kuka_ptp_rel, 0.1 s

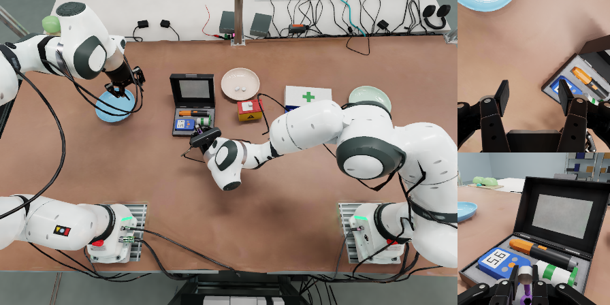R joints 48 57 26 -90 -131 123 136, 407 193 75, 83 44 -34, 46 -89 -1, 20. L joints -13 -3 2 -133 0 130 -49, 489 426 231, 0 0 -100, 61 -79 0, 61. Camera -11 32 940, 33 2 -95, -1 -100 -3

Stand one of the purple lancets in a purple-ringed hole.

R: PTP_REL {A1 0.02, A2 0.45, A3 -0.03, A4 0.21, A5 -0.32, A6 -0.05, A7 0.16}
R: GRIP(0.0)
L: GRIP(60.1)
